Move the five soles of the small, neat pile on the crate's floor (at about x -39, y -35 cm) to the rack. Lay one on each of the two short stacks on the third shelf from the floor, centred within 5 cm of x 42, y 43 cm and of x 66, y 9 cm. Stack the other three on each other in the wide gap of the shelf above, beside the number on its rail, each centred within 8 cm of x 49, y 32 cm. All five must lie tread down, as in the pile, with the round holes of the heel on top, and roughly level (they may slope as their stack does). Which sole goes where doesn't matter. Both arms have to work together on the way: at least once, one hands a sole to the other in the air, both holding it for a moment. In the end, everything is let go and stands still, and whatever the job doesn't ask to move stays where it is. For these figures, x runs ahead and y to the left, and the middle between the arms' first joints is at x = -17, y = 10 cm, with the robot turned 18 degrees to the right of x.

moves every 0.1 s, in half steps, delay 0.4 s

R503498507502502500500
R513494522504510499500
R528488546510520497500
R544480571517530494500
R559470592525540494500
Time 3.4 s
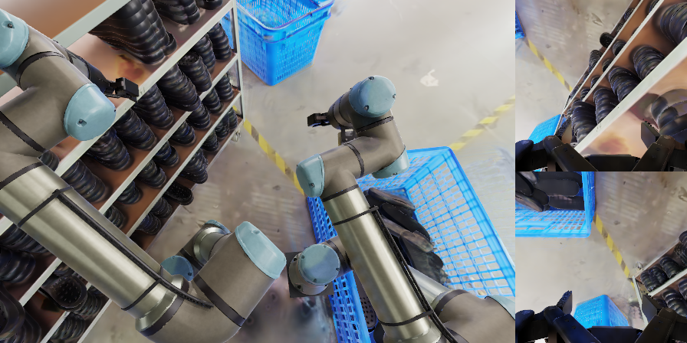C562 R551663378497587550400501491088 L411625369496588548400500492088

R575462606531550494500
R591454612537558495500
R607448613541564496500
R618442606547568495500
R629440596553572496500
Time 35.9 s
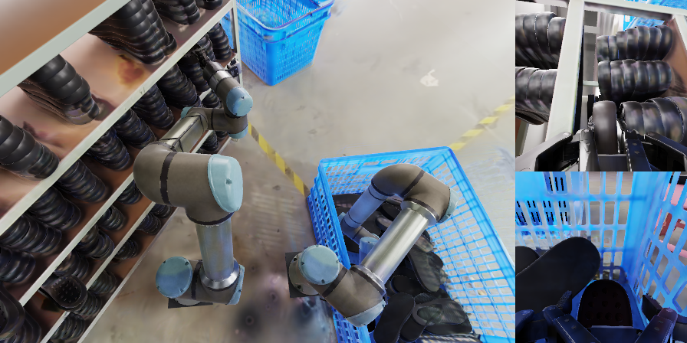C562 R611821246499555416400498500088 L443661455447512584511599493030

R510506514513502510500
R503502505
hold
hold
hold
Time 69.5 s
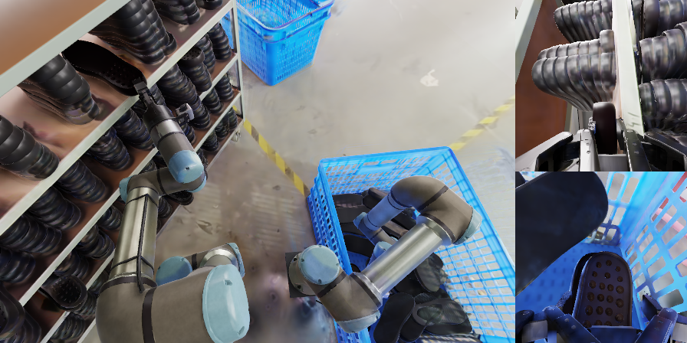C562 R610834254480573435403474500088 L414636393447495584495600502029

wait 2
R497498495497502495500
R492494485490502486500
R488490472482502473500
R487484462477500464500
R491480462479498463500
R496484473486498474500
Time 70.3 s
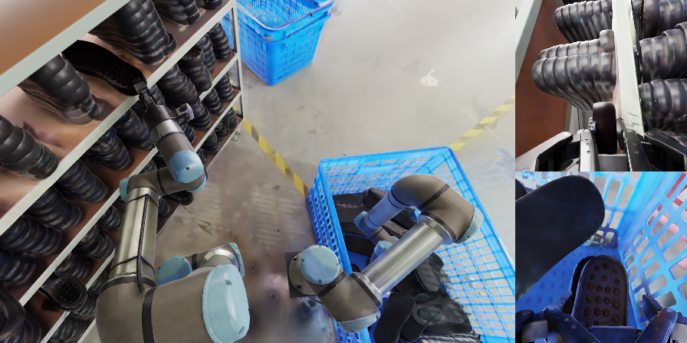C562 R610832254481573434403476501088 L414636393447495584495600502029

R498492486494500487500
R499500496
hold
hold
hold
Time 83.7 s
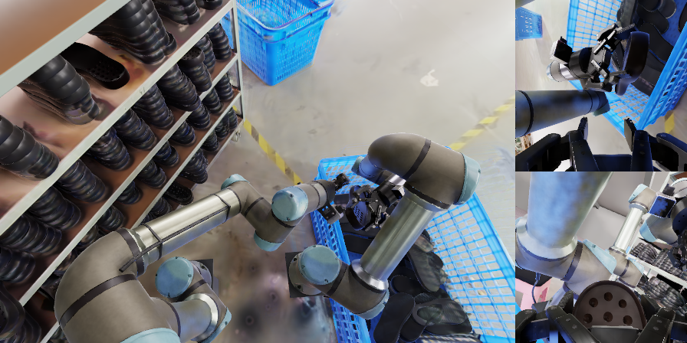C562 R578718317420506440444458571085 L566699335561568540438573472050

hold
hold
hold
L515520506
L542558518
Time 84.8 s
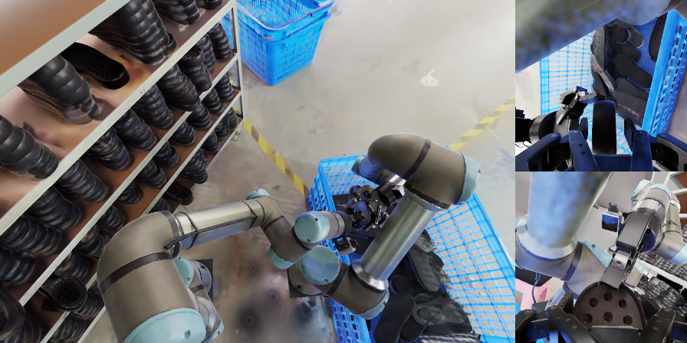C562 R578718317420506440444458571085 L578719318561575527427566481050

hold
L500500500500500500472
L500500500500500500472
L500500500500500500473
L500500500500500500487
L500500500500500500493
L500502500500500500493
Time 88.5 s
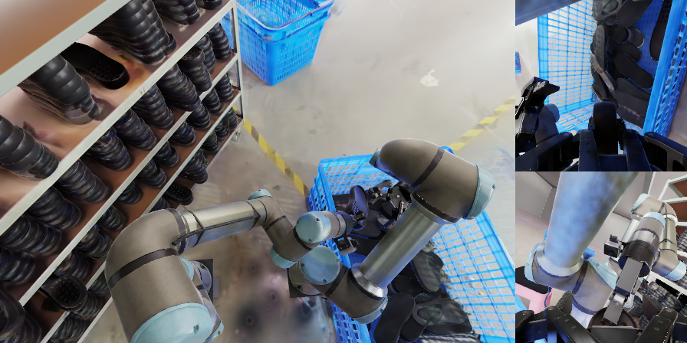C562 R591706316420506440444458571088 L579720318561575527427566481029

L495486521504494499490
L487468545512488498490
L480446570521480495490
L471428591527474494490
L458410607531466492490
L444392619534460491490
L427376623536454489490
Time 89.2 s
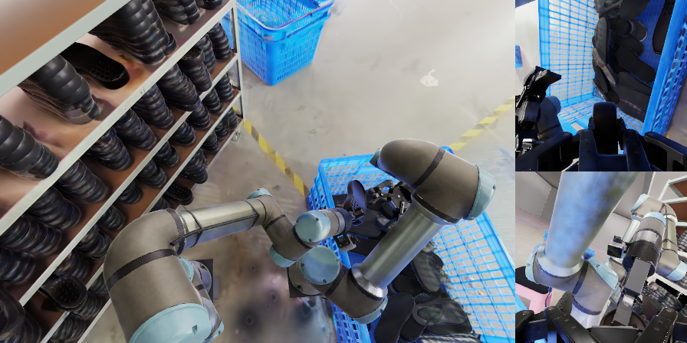C562 R591706316420506440444458571088 L577717323560573533429567481029

L409362622538450487490
L390350615541446486490
L369342604541442484490
L354338588541438482490
L339338567539436480490
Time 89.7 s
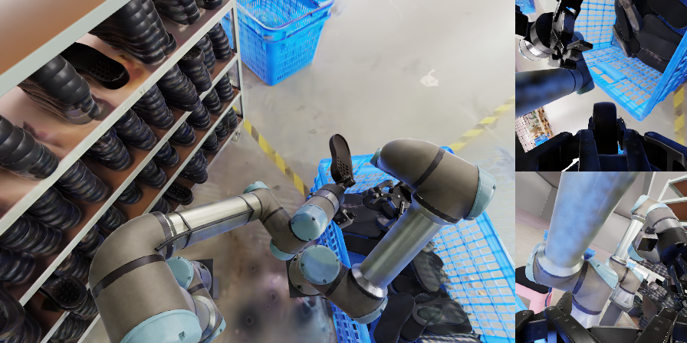C562 R591706316420506440444458571088 L565695348549557567439577479029

L330344546535438479490
L323356522534438477490
L322368502532438476490
L326386485530440476490
L335402470526444475490
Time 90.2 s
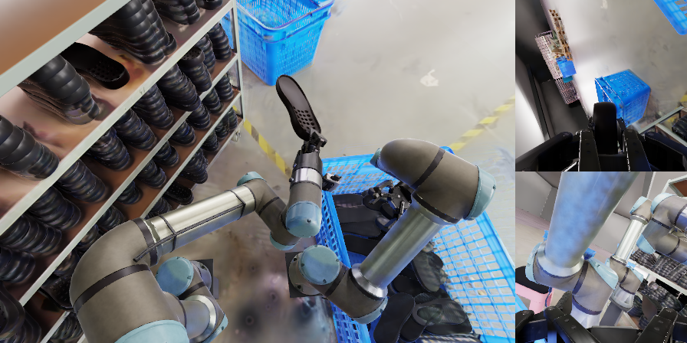C562 R591706316420506440444458571088 L533660369514526596460590482029

L350420460522450477490
L367436454519456479490
L388452453517462482490
L409466456513468484490
L434476466508476487490
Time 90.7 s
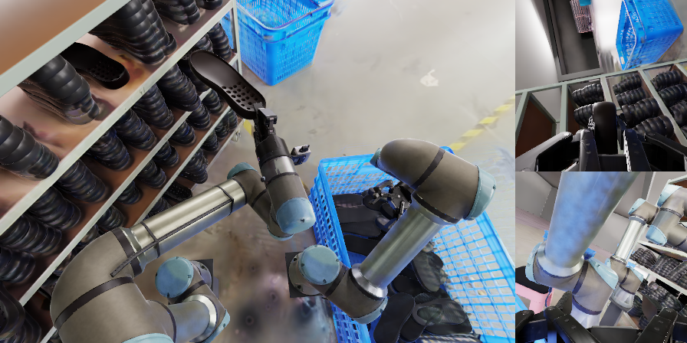C562 R591706316420506440444458571088 L494633367470504595485598491029

L461484478505486493490
L483492491502494498490
L496496497
hold
hold
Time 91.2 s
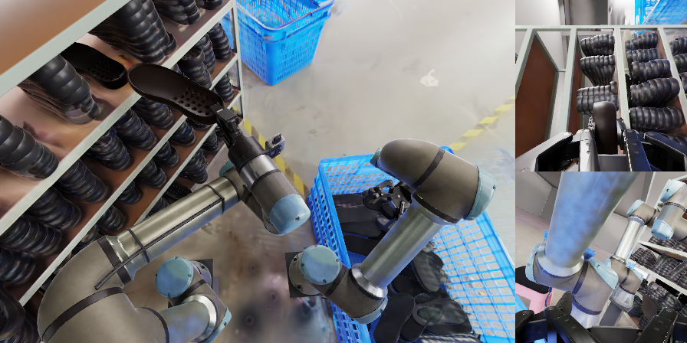C562 R591706316420506440444458571088 L472624358446500584499600499029

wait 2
L493498509
L472498528502500498490
L443498554504502499490
L417500573
L400502576504502501490
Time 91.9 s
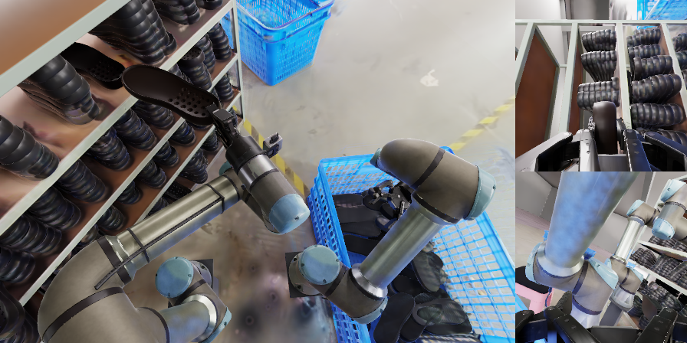C562 R591706316420506440444458571088 L471623357445500584499600500029

L391504569
L393508555504502501490
L403510540
L423512527
L451508515
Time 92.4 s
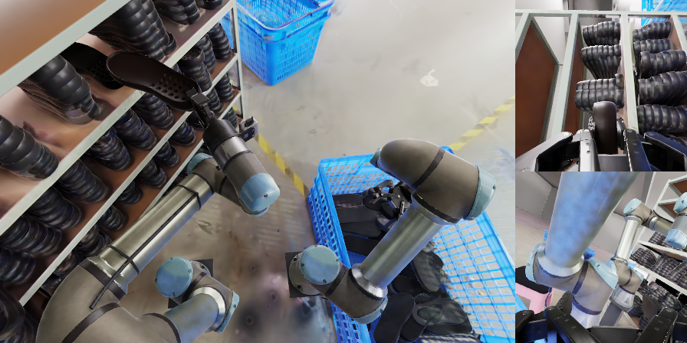C562 R591706316420506440444458571088 L455623371446498584500600502029

L477504505
L494502499
hold
hold
hold
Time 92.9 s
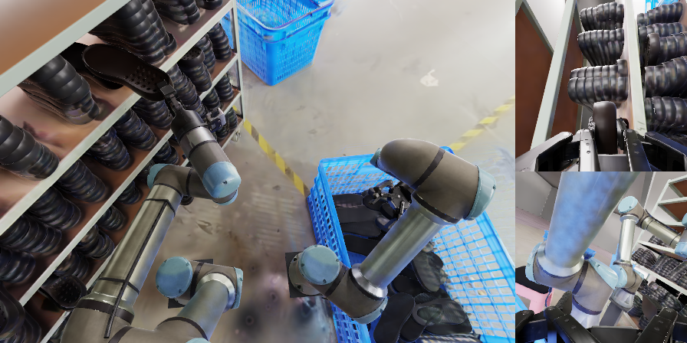C562 R591706316420506440444458571088 L437625378447497585500600504029

L491500509
L467502532
L433506557498500500490
L405508571494500499490
L393510567494500499490
L399508552494500499490
L429508530
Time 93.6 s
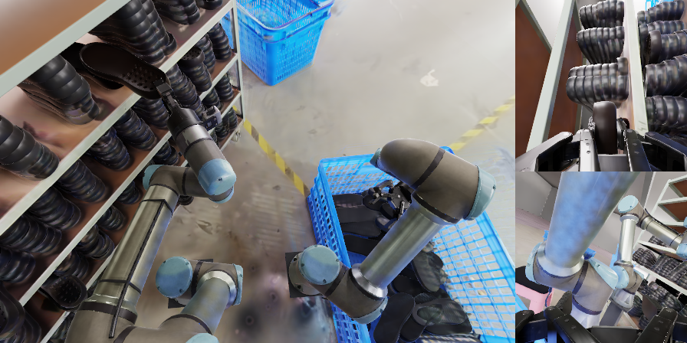C562 R591706316420506440444458571088 L433625382447497585500600504029

L466504513
L492500503
hold
hold
hold
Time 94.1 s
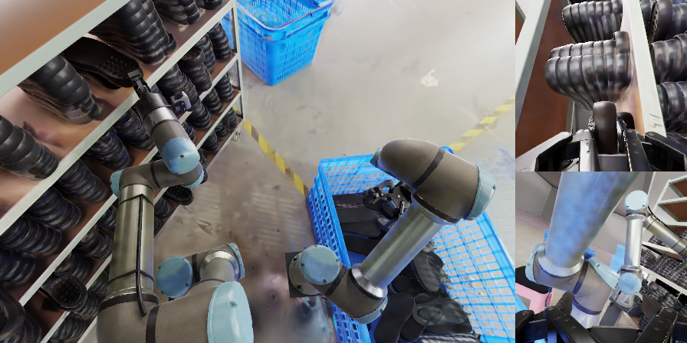C562 R591706316420506440444458571088 L413628393447500585500600500029

R500506498
R503524490502496498500
R507552477505492495500
R513582464507486493500
R517608450507484491500
R521632440509480491500
R523650429510478487500
R526666421512476486500
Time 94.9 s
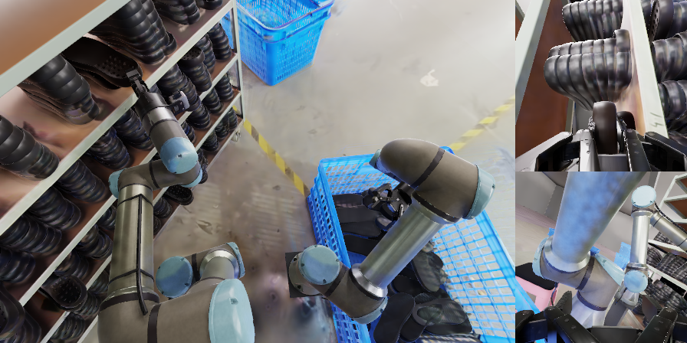C562 R592712313422509438440457568088 L413628394447500585500600500029

R527676413513474484500
R528684407513472482500
R526686403511470479500
R527688401511470477500
R525684399509470477500
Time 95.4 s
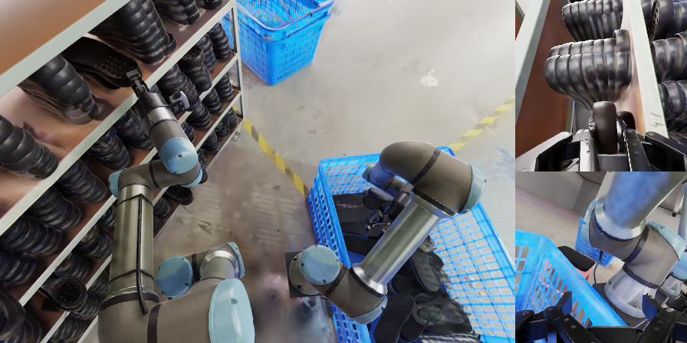C562 R597745298435523427426459553088 L413628394447500585500600500029

R523676396509470477500
R521664398507472477500
R517652401507474477500
R514636407505476477500
R511620413503476476500
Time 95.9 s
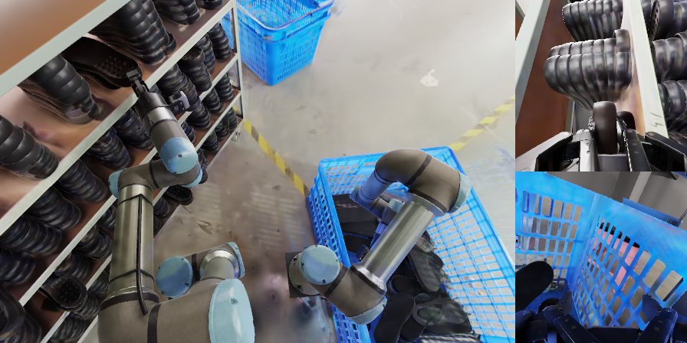C562 R604788276460540418409470530088 L413628394447500585500600500029

R508602420503478478500
R505586428503482480500
R503568438502486484500
R502552448500488486500
R500536462499490490500
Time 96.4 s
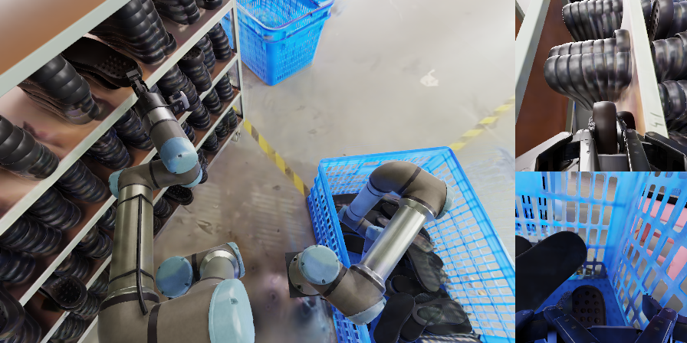C562 R608820255486550415401487509088 L413628394447500585500600500029

R498522475499494494500
R498508488
R497502495
hold
hold
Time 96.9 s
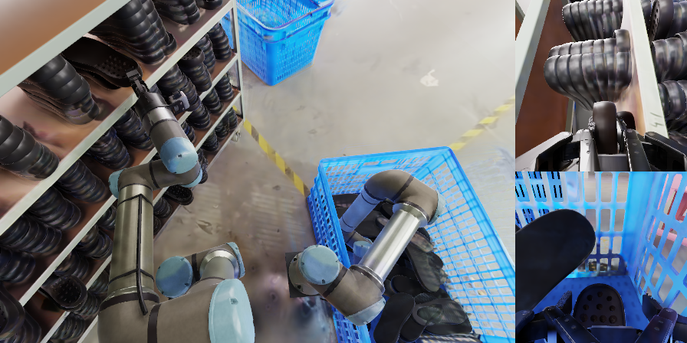C562 R609834243501553415400500498088 L413628394447500585500600500029

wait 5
R500502500504502503500
R499508506509504509500
R500516516517508519500
R504520525527508524500
R510520530532508527500
R518518529537506524500
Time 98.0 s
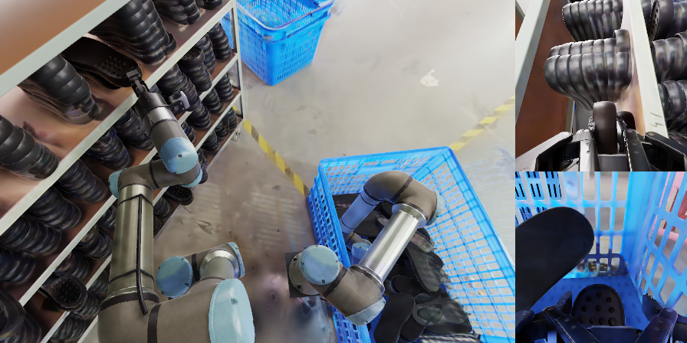C562 R608835242501553415400499498088 L413628394447500585500600500029

R524514528535504521500
R527506522530502515500
R520502515519500509500
R511500508508500503500
R506500503
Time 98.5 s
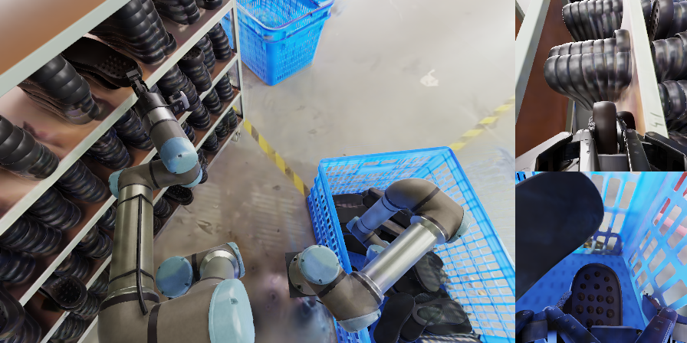C562 R610839248484569429402480502088 L413628394447500585500600500029

hold
hold
hold
R502506500
R500514500
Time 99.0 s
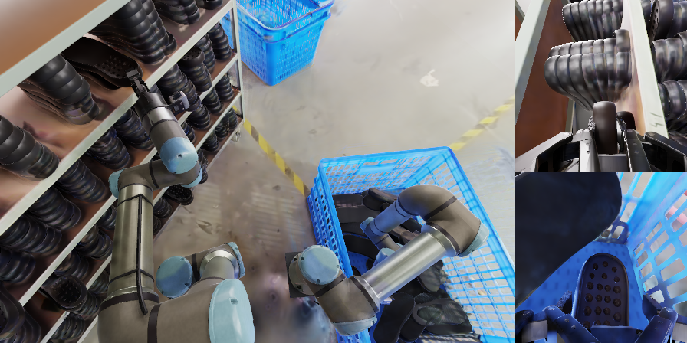C562 R613840250480576438403474500088 L413628394447500585500600500029

R500520498
R498520498
R498526498
R496528497
R498522498
R490512499
R482508499
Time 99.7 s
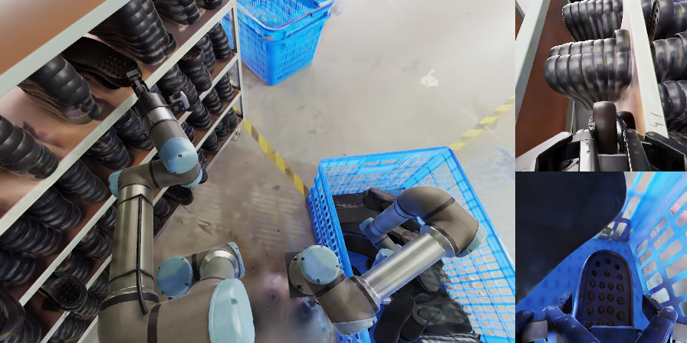C562 R613843250480576438403474500088 L413628394447500585500600500029

R482504499
R486502498
R486500498
R494494499
R504486501
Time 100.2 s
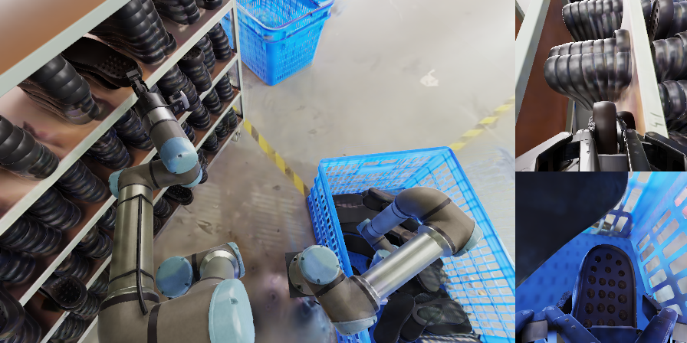C562 R611846250481576437403475499088 L413628394447500585500600500029

R508474501
R504468503
R500466502
R500468502
R500478502
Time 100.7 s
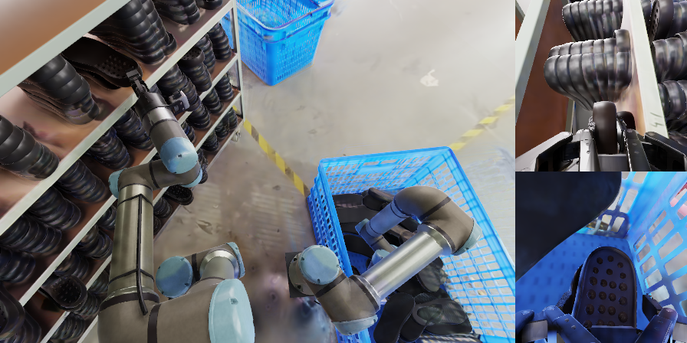C562 R610845250480576437403474500088 L413628394447500585500600500029

R500490502
hold
hold
hold
R498498498498502498500
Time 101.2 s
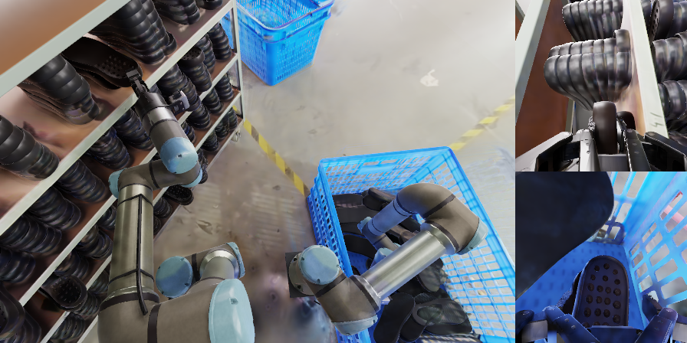C562 R610839250480575437403474500088 L413628394447500585500600500029

R495498493491502495500
R488496482479502489500
R483494475470500483500
R486488470465498479500
R492484471465496475500
R496484471467496475500
R499484478475496478500
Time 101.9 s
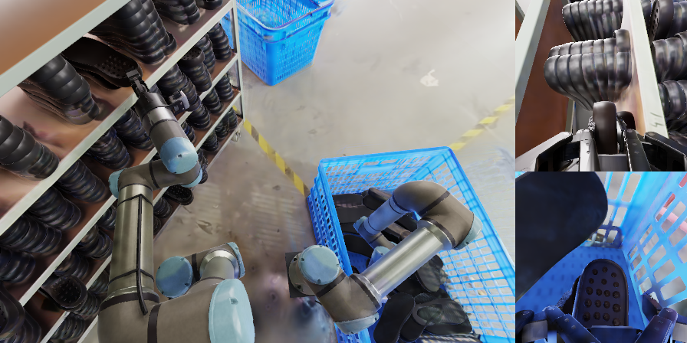C562 R609838249483571432402479503088 L413628394447500585500600500029

R500490484484496486500
R501494494493496493500
R499498496
hold
hold
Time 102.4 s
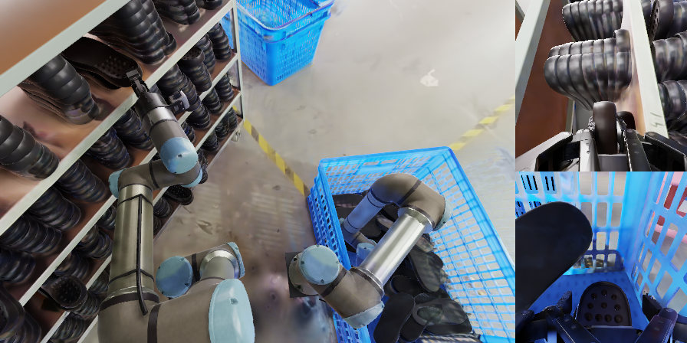C562 R608835243497555416400498503088 L413628394447500585500600500029

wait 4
R499508494498500502500 L496500501
R497516490495500503500 L493500503
R498522486495500503500 L491500507
R498520486495500503500 L491500507
R498520486493500503500 L489500506
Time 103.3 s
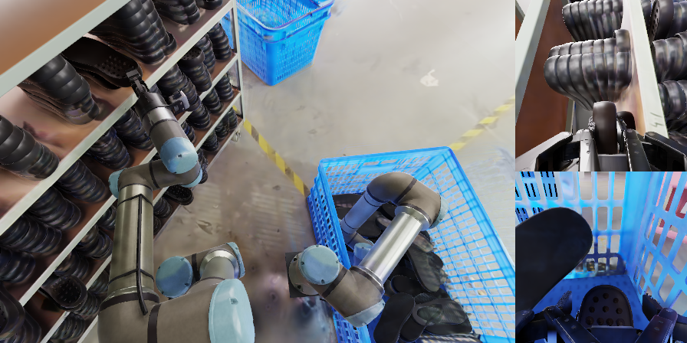C562 R608835242499553415400500501088 L413628394447500585500600500029

R496520487493500505500 L489500504500500498490
R501520482495500507500 L491500505
R503518478499502508500 L491500505
R506518475501502508500 L493498505
R503518476503500508500 L491500505
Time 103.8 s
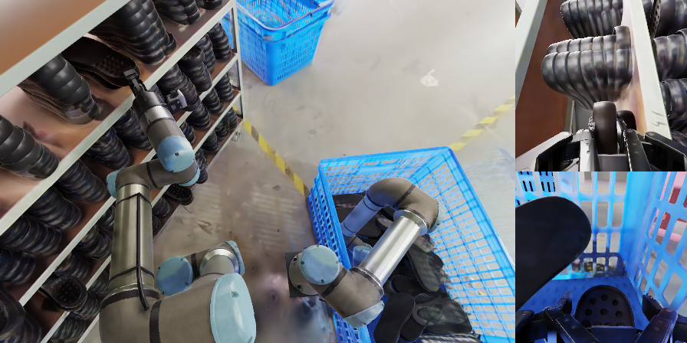C562 R608839239497549413400497501088 L411628395447501585500600500029

R505522479505500509500 L491500505
R502518486509500505500 L489500504
R499512494512502504500 L491500507
R498504502514502500500 L487500508
R497504504514502500500 L480500511
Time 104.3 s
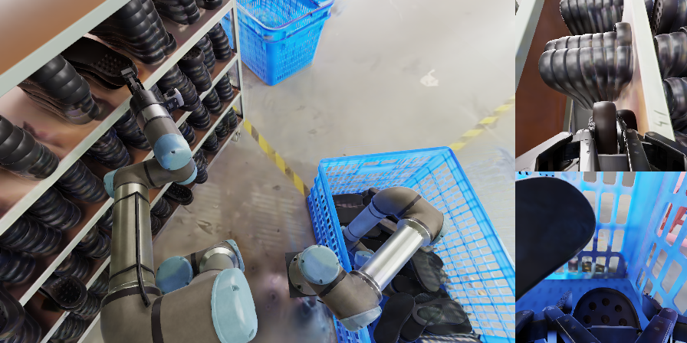C562 R608843234494549413400491502088 L409628396447501585501600500029

R497506504515502494500 L482506510498500498490
R500510502514500490500 L489508506
R504512503514500484500 L498510502499500496490
R506510503515500482500 L498508500
R506508503512500486500 L500508500498500498521
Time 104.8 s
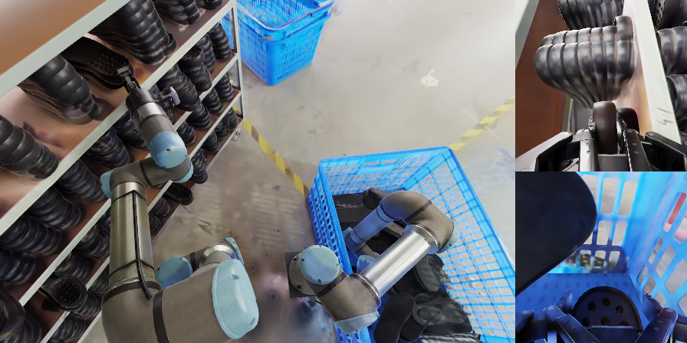C562 R607846232492557418401489502088 L405628398447501585501600499029

R506506503510500489500 L500504500498500500521
R506504503505500495500 L500502500498500500521
R504500503 L500500500500500500512
R504500503500500500490 L511498494
R504500503500500500490 L522498487
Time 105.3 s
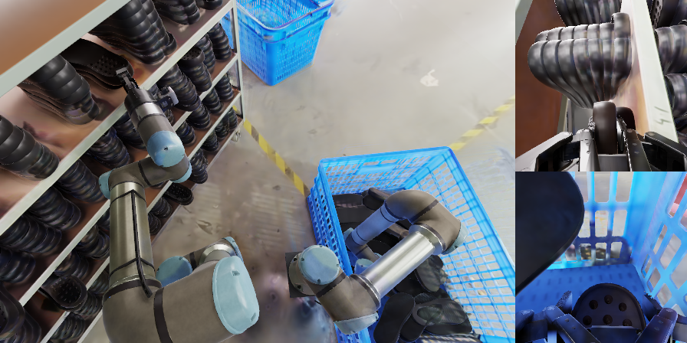C562 R607848232498565424400499501088 L404630398447503585503600498034

R504498503500500500491 L526500488
R502500502500500500493 L524502487
R502500502500500500493 L526502488
R500500500500500500493 L524502485
L524500487
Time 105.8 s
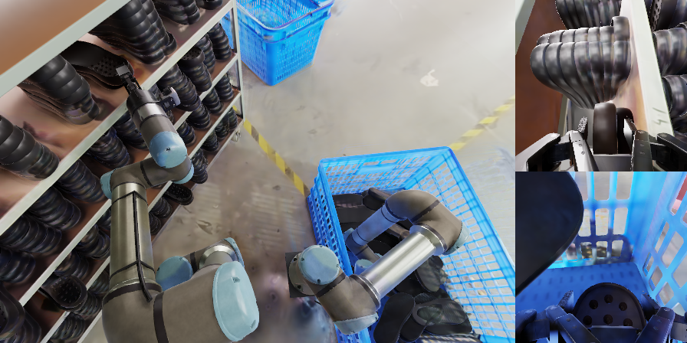C562 R608848232499566425400501501085 L407630397447503584503600498050

L522500487
L526498488
L516500490
R498496502 L515500492
R497494504498502500490 L515500492
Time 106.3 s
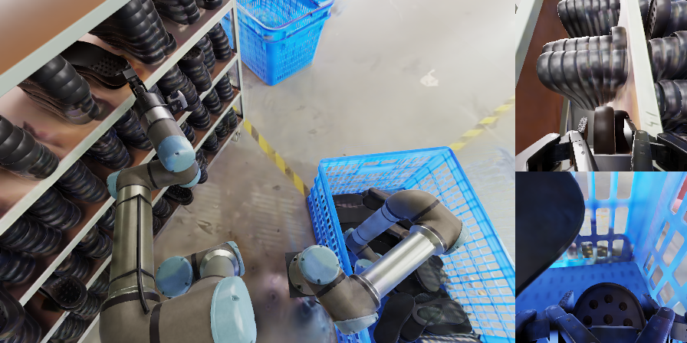C562 R608848233499566425400501501085 L412630394447503584503600498050

R497494506 L520500491
R499494506496502501490 L516500490
R497496504 L513500492
R493488507493502503490 L509490495
R488482512492504503490 L507478497
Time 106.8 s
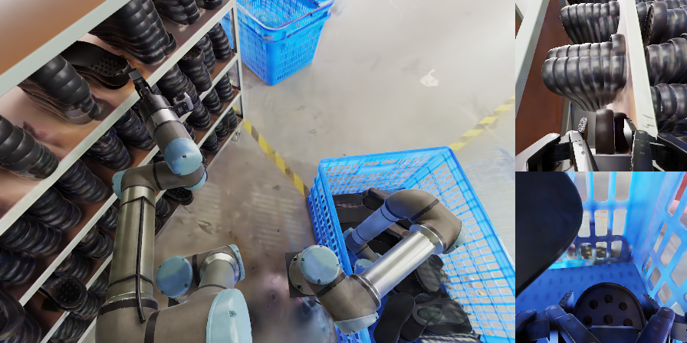C562 R608847233499566425400501502085 L416629392447503584503600498050

R490486511493504503490 L504480499
R492486511492504501490 L504480499
R494480511490504501490 L504478499
R495482509492502501490 L502478498
R497492504 L502490498
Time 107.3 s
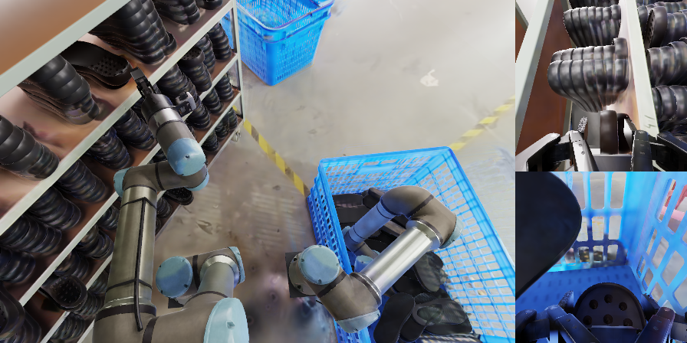C562 R606845235497562422400500504085 L418626391447503584503600498050

hold
hold
hold
hold
R500496502498500502490
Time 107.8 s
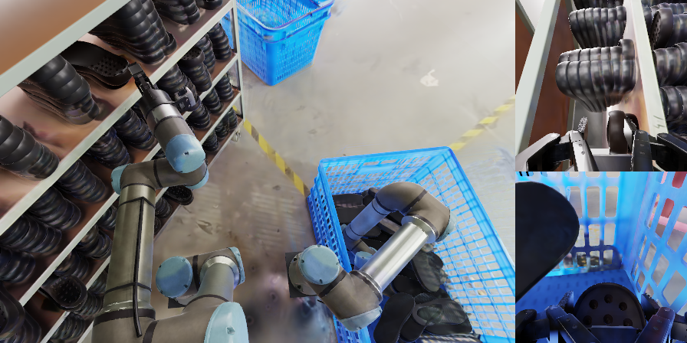C562 R605842236495559419400499506085 L419623390447504585503600498050

R497486504493502505490
R497470506487502508490
R495454509482502514490
R498438514476502515490
R501426522471504518490
R506416527465502517490
R511410536463502519490
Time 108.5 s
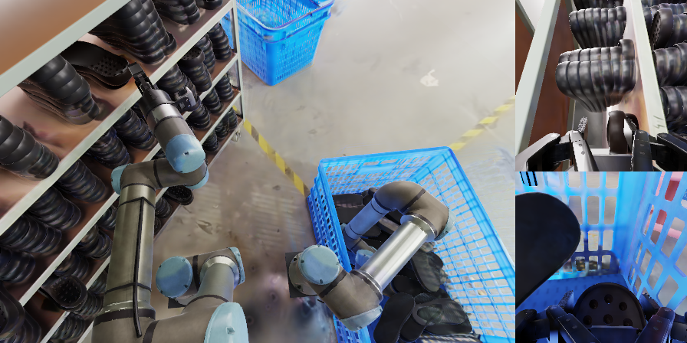C562 R605838237492554416400496507085 L419623390447504585503600498050

R516406541461500517490
R519408547461500515490
R523412552462496513490
R525424552466496511490
R523436548471496508490
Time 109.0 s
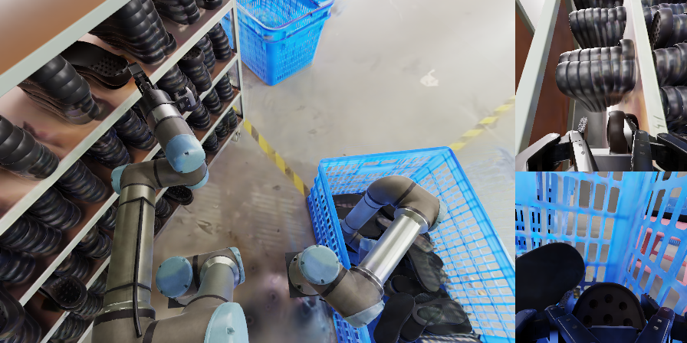C562 R606819243484530406402484511085 L419623390447504585503600498050

R517452537477498505490
R511470524486498502490
R504490511494498501490
hold
hold
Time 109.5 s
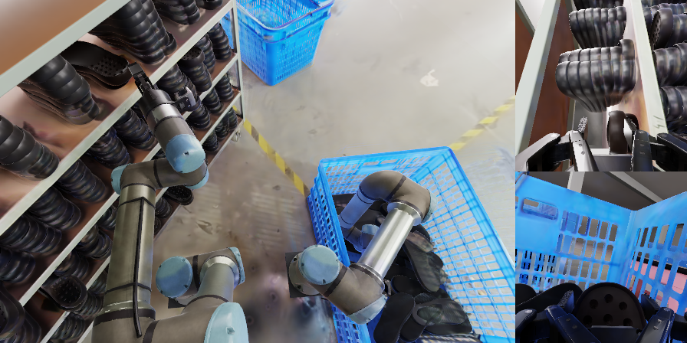C562 R612801254485502401403479514085 L419623390447504585503600498050

hold
hold
hold
R497490508500504502490
R489464533502512502490
